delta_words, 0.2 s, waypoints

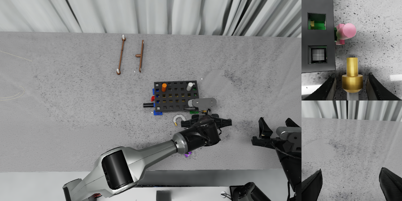R 385 580 159, 9 38 92, 99 -10 -6, 69. L 211 721 215, 24 83 50, 97 -26 -2, 37. Camera 740, 0 93 37, 100 0 0

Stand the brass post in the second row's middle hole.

R right 0 tipaway 0 open 1 L up 3 ccw 1 close 37
